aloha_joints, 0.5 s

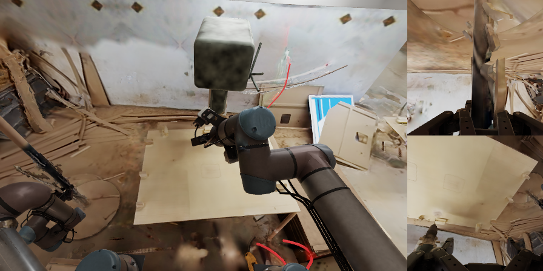R joints 104 -114 115 -128 -76 -7, 395 1 393, 51 38 -77, -48 87 11, 88. L joints 147 -10 94 -237 -142 22, 418 810 -137, 96 3 -27, -3 100 -1, 34. Camera -62 -2 905, 68 2 -73, 6 -100 3
[2.570, -0.169, 1.637, -4.143, -2.480, 0.384, 0.39, 1.820, -1.982, 2.009, -2.238, -1.321, -0.118, 1.00]

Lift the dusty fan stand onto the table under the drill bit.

[2.552, -0.180, 1.704, -4.216, -2.467, 0.372, 0.00, 2.104, -1.760, 1.944, -2.529, -1.370, 0.009, 1.00]
